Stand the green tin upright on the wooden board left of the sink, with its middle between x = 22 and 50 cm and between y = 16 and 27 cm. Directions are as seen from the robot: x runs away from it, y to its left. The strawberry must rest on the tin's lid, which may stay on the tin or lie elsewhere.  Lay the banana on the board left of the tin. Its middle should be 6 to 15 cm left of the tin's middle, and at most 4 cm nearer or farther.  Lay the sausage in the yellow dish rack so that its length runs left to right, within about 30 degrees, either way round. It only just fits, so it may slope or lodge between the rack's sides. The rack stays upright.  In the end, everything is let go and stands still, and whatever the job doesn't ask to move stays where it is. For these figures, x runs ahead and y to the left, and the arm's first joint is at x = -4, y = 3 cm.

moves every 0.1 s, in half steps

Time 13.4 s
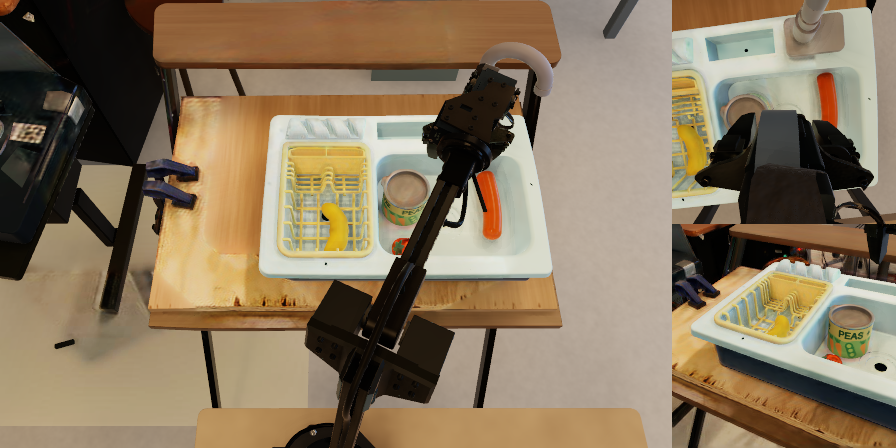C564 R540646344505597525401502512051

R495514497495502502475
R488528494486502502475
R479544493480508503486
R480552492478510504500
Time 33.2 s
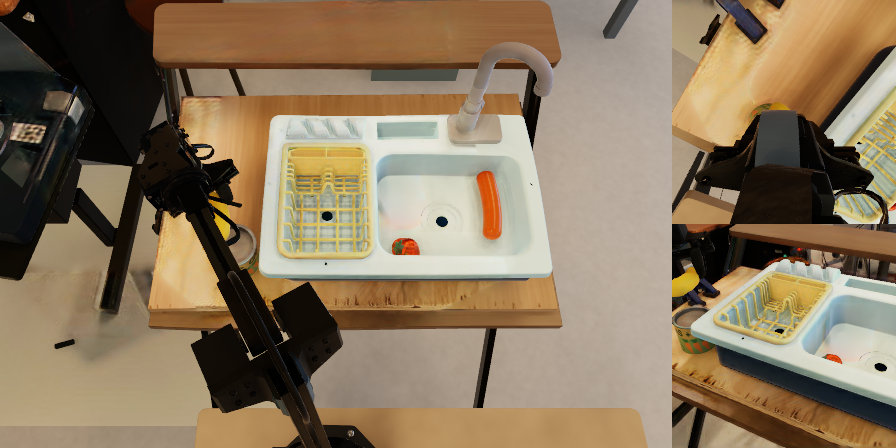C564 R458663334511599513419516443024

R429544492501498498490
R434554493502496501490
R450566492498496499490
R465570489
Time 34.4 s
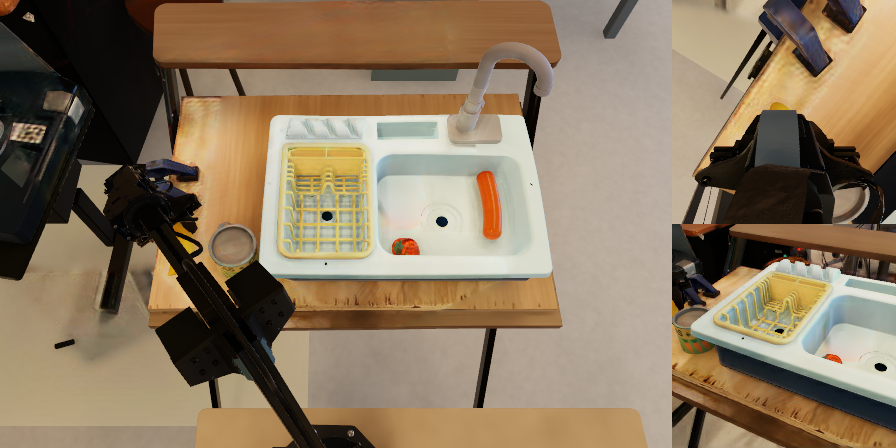C564 R444682332511599512419516443024

R499526497
R499528497
R499528497
R501524498
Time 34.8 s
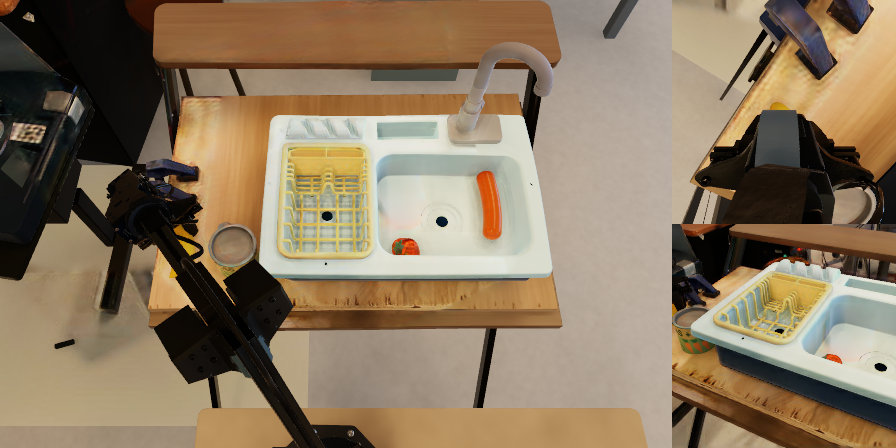C564 R444684332511599512420516443024

R499520497
R501516498499500497519
R501514498499500497519
R501514498499500497515
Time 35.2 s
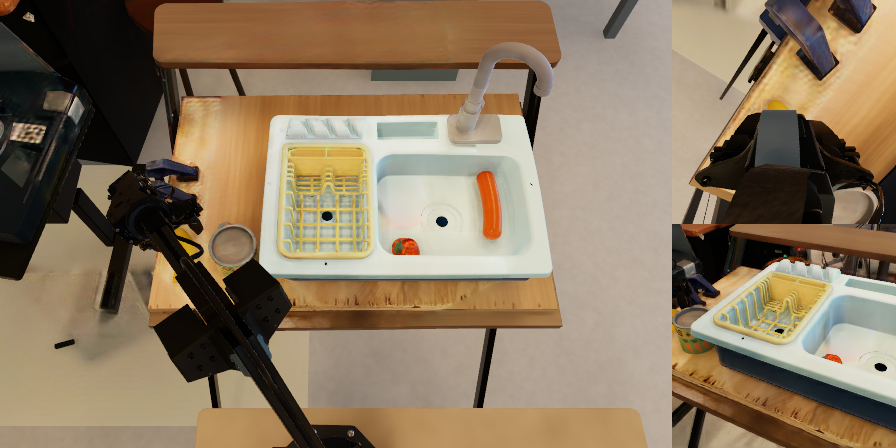C564 R444685332511599512420516443040

R499512497
R497510496
R498506499
hold
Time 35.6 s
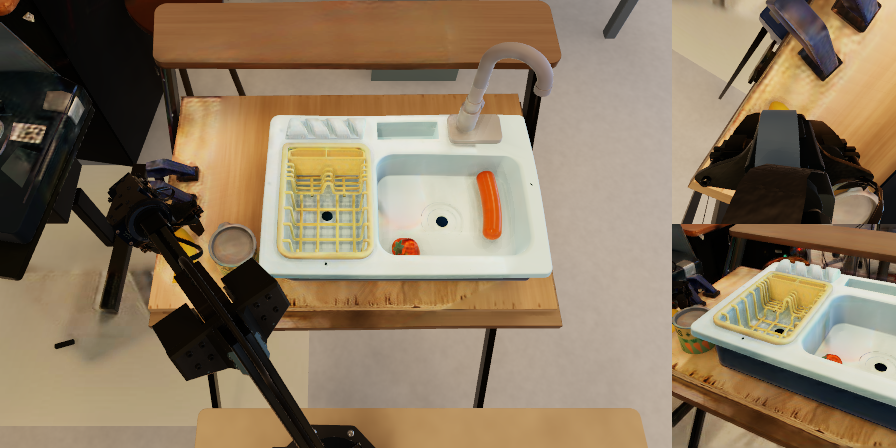C564 R444686332512599512420516443041

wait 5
R497482501
R495462502501502503500
R512430504503506504500
R531404505501508503500
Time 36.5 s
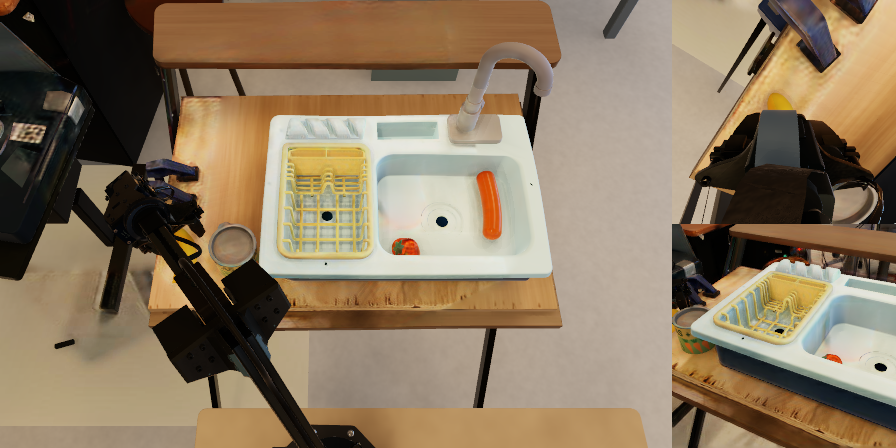C564 R445682330514599509420517443041

R557400507502512501500
R573406507504516497500
R581430509504516497500
R574446509504514500500
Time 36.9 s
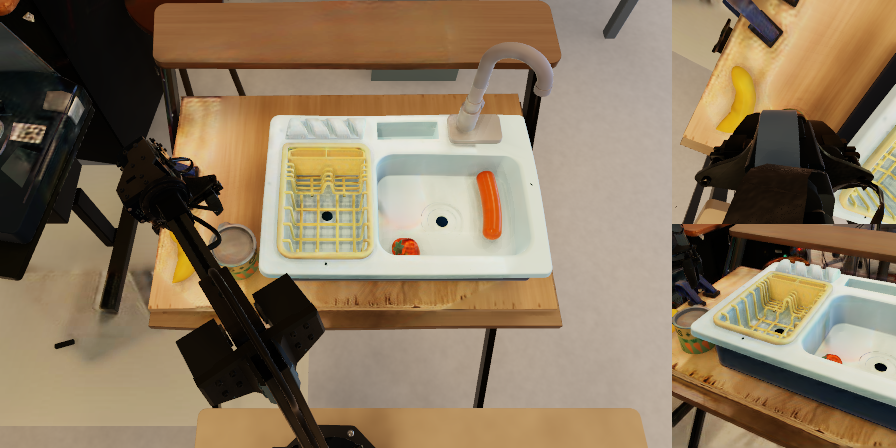C564 R454668332515598510416518449041

R575464508501512498500
R577470509501512498500
R579476510503514499500
R578478511504514500500
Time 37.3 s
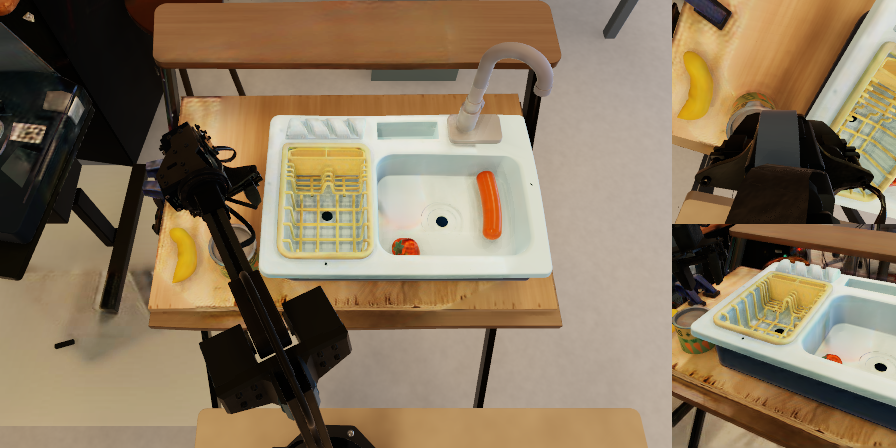C564 R469664333517598509412520457041

R578480511504514500500
R580484510503514499500
R581484509503512499500
R581486509504512497500
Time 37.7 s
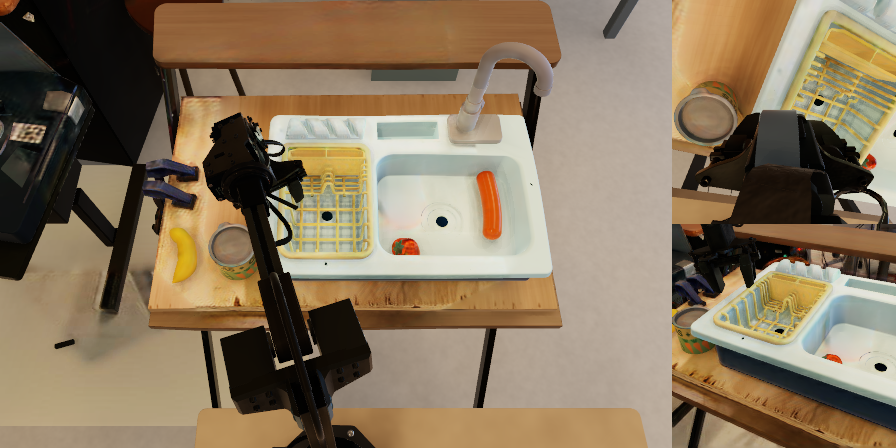C564 R482662335519598507410520462041

R579484510504514497500
R577486509503514499500
R578486511503514499500
R579484517505514498500
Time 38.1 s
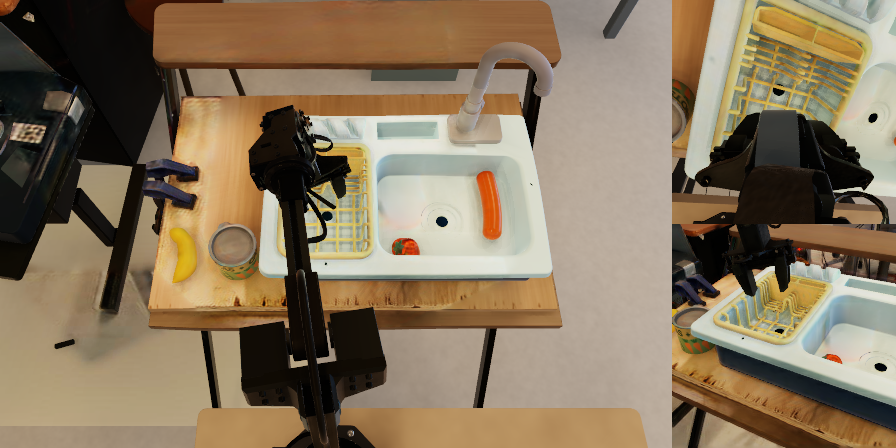C564 R498661336522598505407522470041

R580486515505512498500
R579488512504512497500
R579488510501514498500
R578488507501514498500
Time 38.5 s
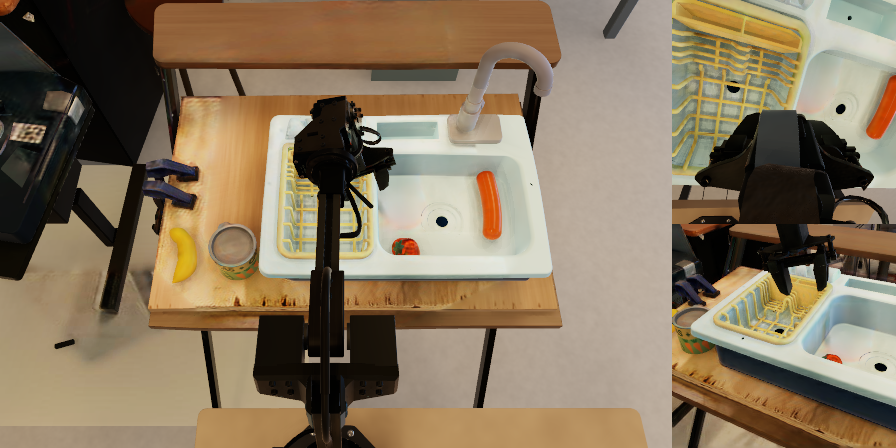C564 R512659338523597507406524477041

R581490504499514497500
R580494503498514499500
R580492506501514498500
R580494503499514497500
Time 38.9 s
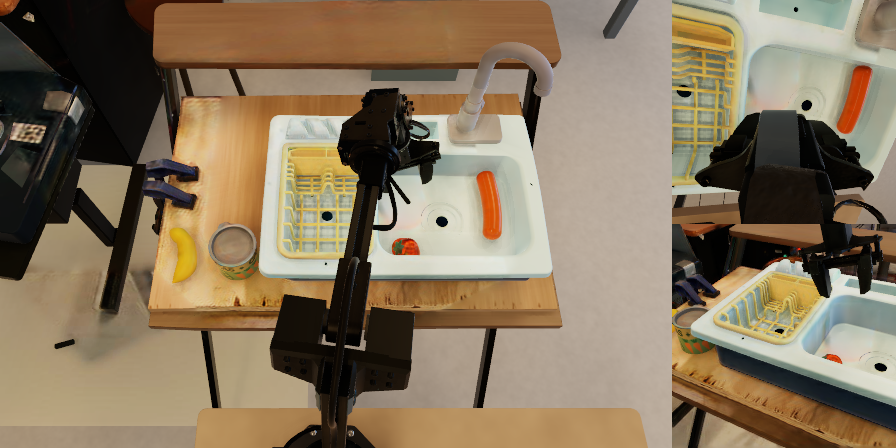C564 R526657340525596506405526484041

R579496505498514499500
R580502503498514499500
R580506503500514500500
R578510502498514499500
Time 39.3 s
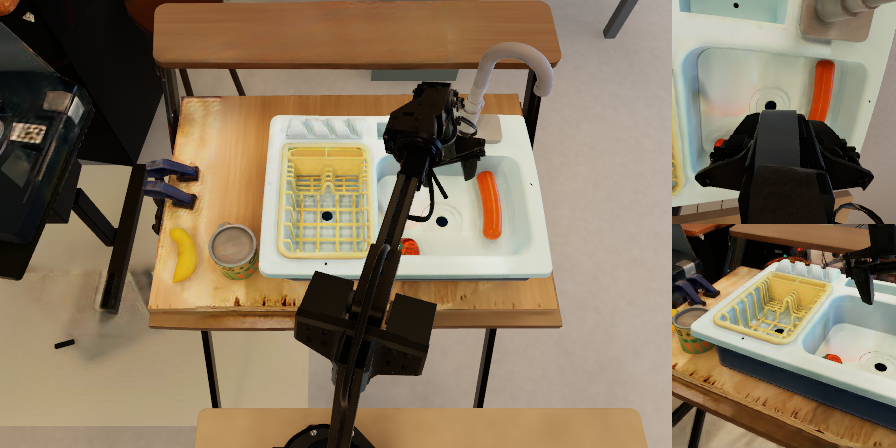C564 R540658342528596504404528492041

R577516504501514498500
R570522505501512498500
R546518502501508498500
R538518500500506500500
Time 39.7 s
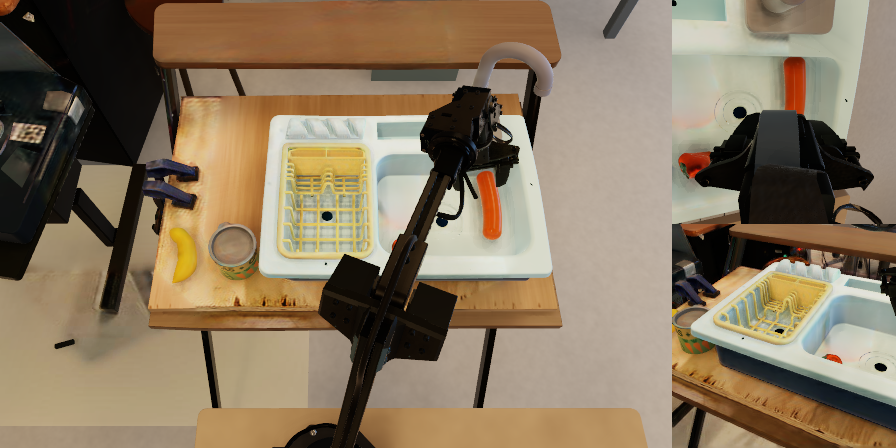C564 R550662343528596501404528499041

R537514503501504498500
R537518503501506498500
R533516502
R523506499
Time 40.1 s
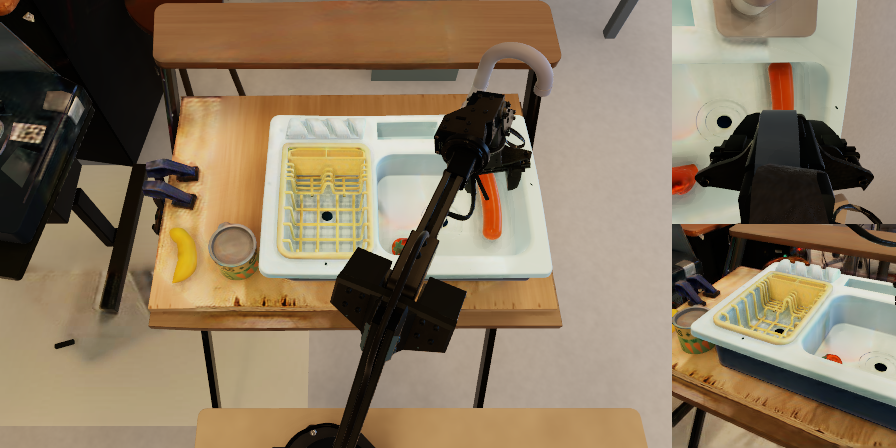C564 R555665343529596500404529501041

R513508496
R507510499
R506510497500502500500
R507512495
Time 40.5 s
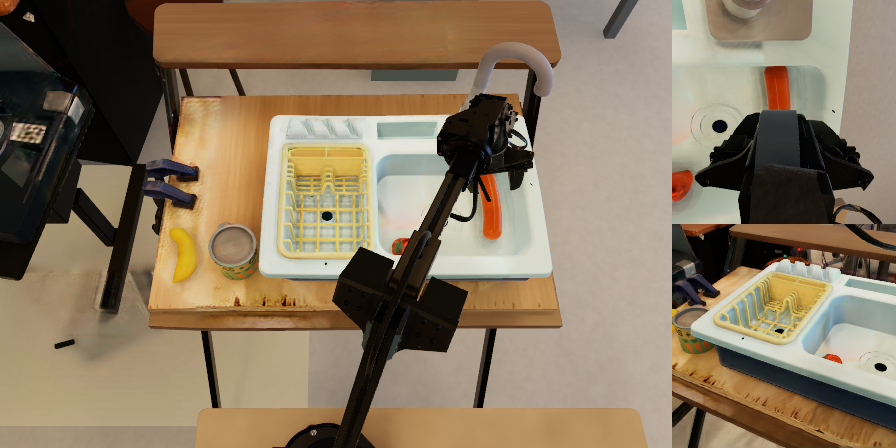C564 R556666344529596502404529501041

R509514496
R507516495
R506510497
R505504496
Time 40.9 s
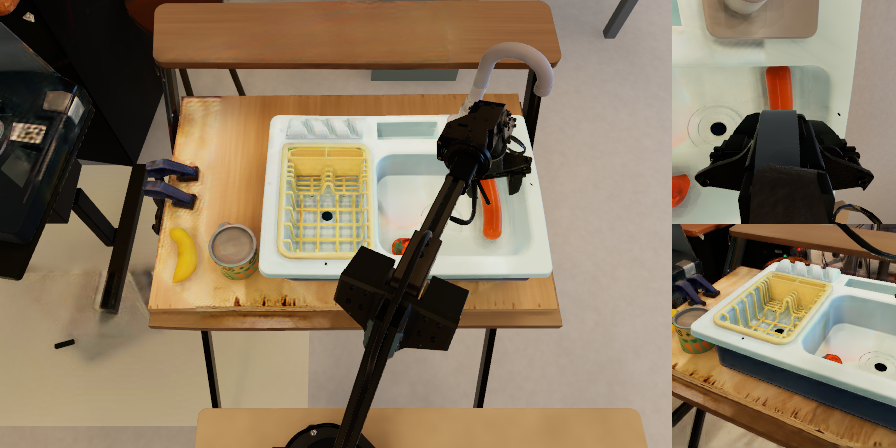C564 R557669343529596501404529501041

R505498496
R506498497
R506498497
R505498498
R505498498
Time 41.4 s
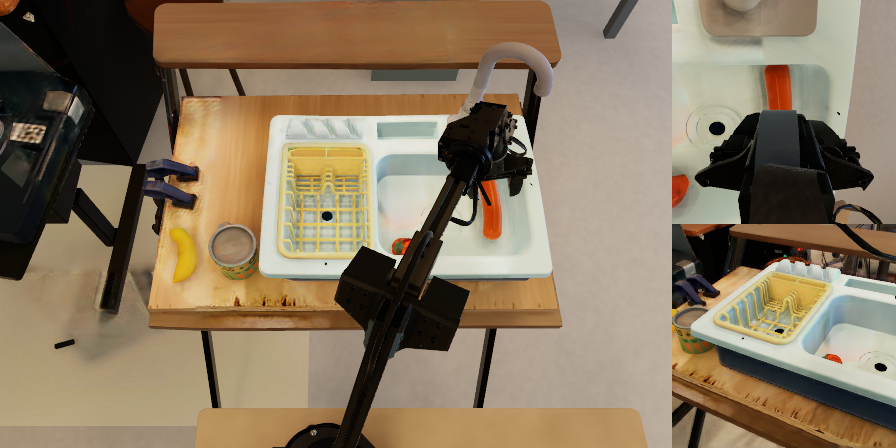C564 R557669343529596501404529501041

R503498499
hold
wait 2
R502520501
R505540503
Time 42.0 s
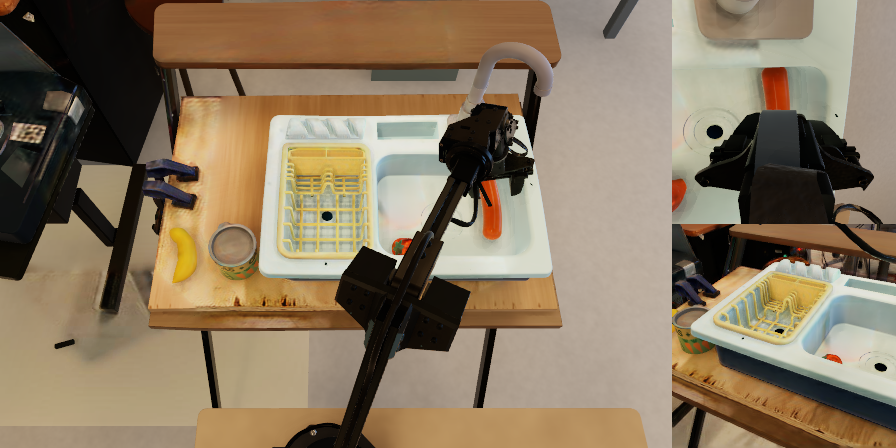C564 R557669343530595503405530502041

R505548498
R505550494
R505538496
R504526497
